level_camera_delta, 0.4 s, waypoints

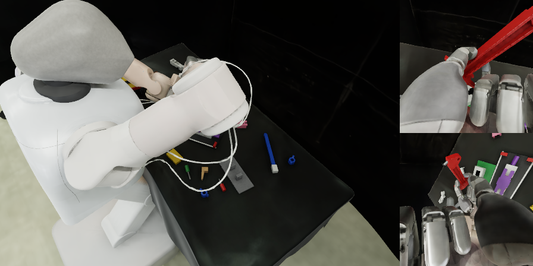R 13 674 773, 54 62 57, 60 19 -78, 49, tips -52 -68 201, -47 -126 200, -22 -78 97, -3 -80 91, 16 -85 80. L 25 800 864, 82 -15 55, 52 59 -61, 20, tips -41 82 194, -41 112 195, -25 78 97, -3 80 93, 15 86 83. Camera 950, -1 79 61, 100 1 0

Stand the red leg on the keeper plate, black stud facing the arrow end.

R500500500500500500502t500500500i500500500 L493475455456494495483t500500500
